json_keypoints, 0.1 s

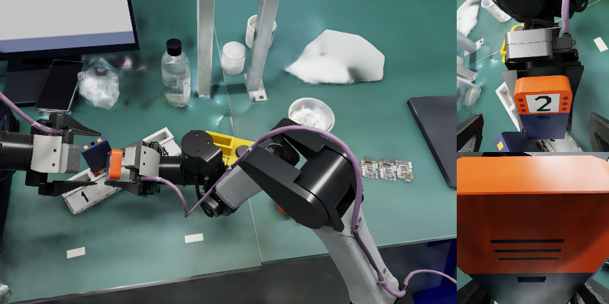R 341 121 94, 18 98 -5, 93 -16 33, 53. L 321 144 176, 11 -83 -55, -89 16 -43, 78. Camera -1 -1 707, 49 -15 -86, -16 -98 8
{"right": {"points": [318.6, 3.4, 100.3, 306.7, 126.9, 82.1, 374.4, 115.6, 106.1]}, "left": {"points": [307.1, 242.9, 242.6, 277.0, 151.9, 155.2, 364.6, 135.9, 197.1]}}

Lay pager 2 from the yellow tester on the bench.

{"right": {"points": [320.4, 7.4, 109.0, 328.0, 127.9, 101.1, 356.8, 122.8, 112.3]}, "left": {"points": [307.1, 242.9, 242.6, 277.1, 151.9, 155.3, 364.6, 135.9, 197.1]}}
